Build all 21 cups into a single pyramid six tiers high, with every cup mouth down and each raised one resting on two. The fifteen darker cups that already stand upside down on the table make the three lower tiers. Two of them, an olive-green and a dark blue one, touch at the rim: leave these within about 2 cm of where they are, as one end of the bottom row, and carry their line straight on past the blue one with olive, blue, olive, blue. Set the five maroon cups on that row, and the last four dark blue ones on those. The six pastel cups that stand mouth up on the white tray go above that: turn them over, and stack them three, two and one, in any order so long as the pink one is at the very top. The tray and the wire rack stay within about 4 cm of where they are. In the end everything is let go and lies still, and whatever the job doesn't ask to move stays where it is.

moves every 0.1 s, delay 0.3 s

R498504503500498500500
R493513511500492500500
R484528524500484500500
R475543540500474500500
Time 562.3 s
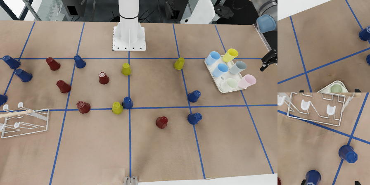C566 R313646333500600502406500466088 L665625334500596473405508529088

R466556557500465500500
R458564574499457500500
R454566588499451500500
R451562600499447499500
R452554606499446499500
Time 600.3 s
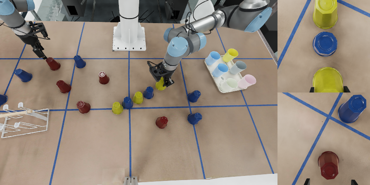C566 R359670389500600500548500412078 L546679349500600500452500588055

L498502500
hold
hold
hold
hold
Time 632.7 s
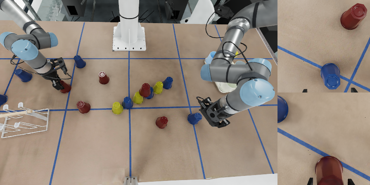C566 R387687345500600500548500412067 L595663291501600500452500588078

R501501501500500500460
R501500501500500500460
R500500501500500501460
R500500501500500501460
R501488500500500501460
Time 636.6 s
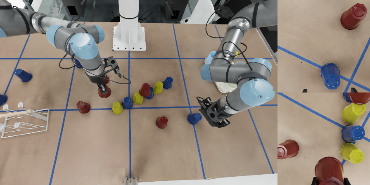C566 R463659326500600500548500412054 L595663291501600500452500588078

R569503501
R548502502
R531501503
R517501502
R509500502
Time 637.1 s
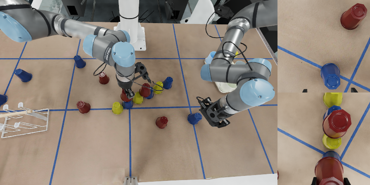C566 R493662323500600500548500412054 L595663291501600500452500588078

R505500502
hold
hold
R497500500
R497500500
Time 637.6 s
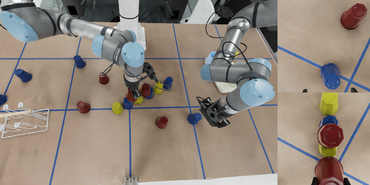C566 R500662323500600500548500412054 L595663291501600500452500588078

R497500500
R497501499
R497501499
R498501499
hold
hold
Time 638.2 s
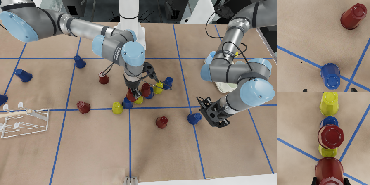C566 R499662323500600500548500412054 L595663291501600500452500588078

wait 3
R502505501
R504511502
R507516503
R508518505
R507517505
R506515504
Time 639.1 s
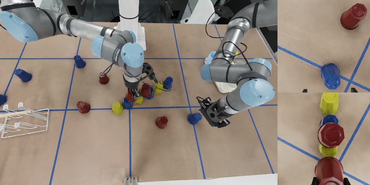C566 R499663323500600500548500412054 L595663291501600500452500588078

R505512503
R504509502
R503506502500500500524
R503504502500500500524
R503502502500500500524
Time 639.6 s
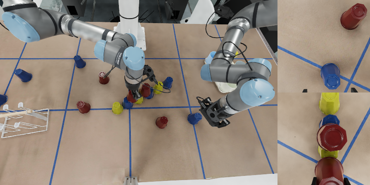C566 R500668323500600500548500412054 L595663291501600500452500588078

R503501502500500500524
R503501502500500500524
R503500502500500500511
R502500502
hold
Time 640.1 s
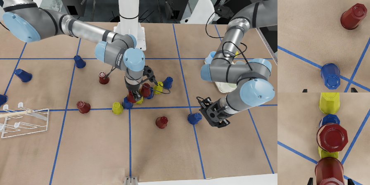C566 R500669324500600500547500412073 L595663291501600500452500588078

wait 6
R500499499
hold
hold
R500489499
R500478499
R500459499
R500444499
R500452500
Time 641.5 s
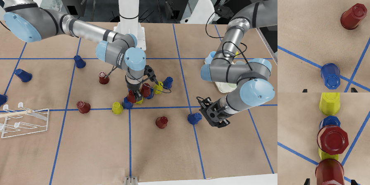C566 R501669324500600500547500412078 L595663291501600500452500588078

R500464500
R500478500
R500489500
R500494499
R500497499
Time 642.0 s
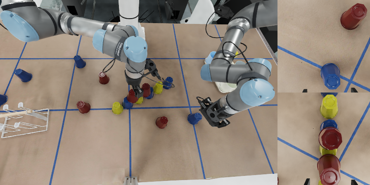C566 R501656324500600500547500412078 L595663291501600500452500588078

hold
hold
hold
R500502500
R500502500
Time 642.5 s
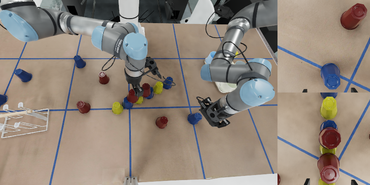C566 R501654324500600500547500412078 L595663291501600500452500588078

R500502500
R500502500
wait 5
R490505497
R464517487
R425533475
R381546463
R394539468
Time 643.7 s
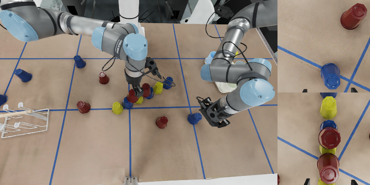C566 R500655324500600500547500412078 L595663291501600500452500588078

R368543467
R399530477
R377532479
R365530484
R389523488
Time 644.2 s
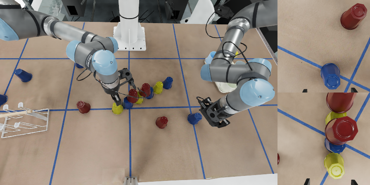C566 R472666316500600500547500412078 L595663291501600500452500588078

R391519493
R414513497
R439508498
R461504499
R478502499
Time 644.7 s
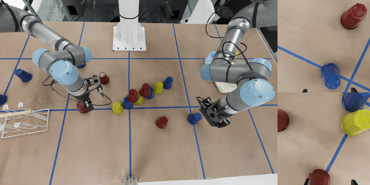C566 R434676312500600500547500412078 L595663291501600500452500588078

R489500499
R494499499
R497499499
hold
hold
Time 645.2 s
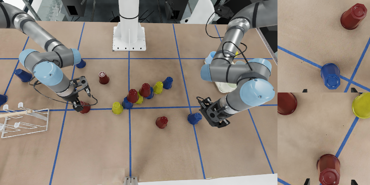C566 R425677312500600500547500412078 L595663291501600500452500588078

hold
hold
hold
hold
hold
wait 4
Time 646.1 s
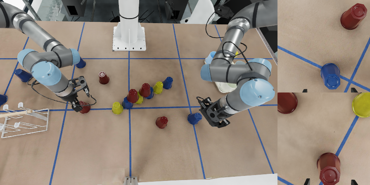C566 R424677312500600500547500412078 L595663291501600500452500588078

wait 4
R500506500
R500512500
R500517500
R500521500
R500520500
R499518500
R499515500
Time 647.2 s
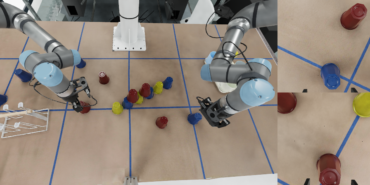C566 R424679312500600500547500412078 L595663291501600500452500588078

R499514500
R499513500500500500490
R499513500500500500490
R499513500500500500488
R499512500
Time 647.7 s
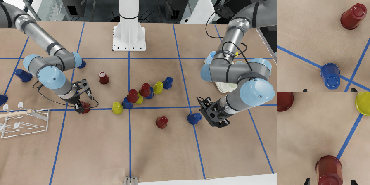C566 R425684312500600500547500412078 L595663291501600500452500588078

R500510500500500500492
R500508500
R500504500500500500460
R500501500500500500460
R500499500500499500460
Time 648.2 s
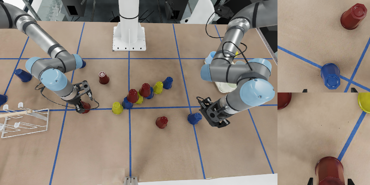C566 R424688312500600500547500412066 L595663291501600500452500588078

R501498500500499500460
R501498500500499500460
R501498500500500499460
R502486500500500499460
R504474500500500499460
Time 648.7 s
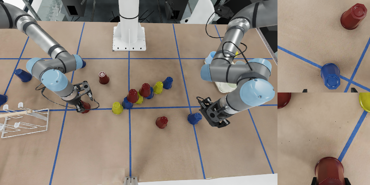C566 R424689312499600500548500412055 L595663291501600500452500588078

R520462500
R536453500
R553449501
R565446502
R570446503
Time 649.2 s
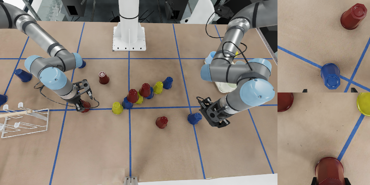C566 R426684312500600500548500412055 L595663291501600500452500588078

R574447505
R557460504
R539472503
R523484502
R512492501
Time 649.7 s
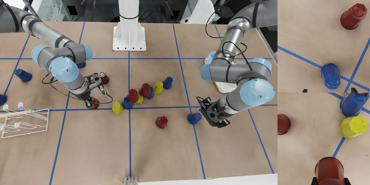C566 R446667312500600500548500412055 L595663291501600500452500588078

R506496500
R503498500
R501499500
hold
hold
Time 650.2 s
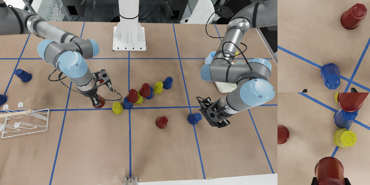C566 R452663313500600500548500412055 L595663291501600500452500588078

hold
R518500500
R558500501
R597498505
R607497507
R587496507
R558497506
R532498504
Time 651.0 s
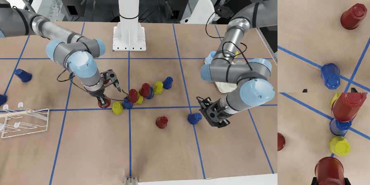C566 R463663313500600500548500412055 L595663291501600500452500588078

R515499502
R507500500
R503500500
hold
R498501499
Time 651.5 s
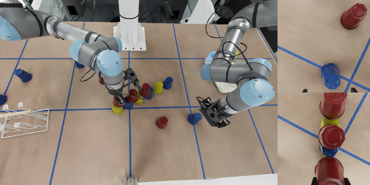C566 R481662314500600500548500412055 L595663291501600500452500588078

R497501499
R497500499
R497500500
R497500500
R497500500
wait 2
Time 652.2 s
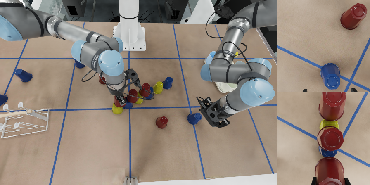C566 R482662314500600500548500412055 L595663291501600500452500588078

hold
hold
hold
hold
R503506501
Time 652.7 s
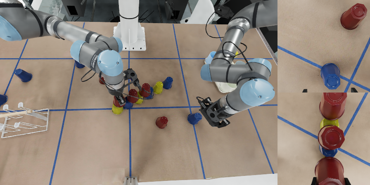C566 R481662314500600500548500412055 L595663291501600500452500588078

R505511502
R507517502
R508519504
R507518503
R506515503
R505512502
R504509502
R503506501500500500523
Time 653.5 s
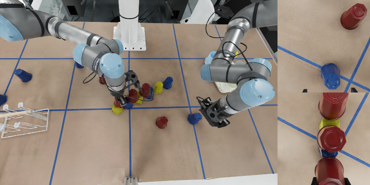C566 R482667314500600500548500412055 L595663291501600500452500588078

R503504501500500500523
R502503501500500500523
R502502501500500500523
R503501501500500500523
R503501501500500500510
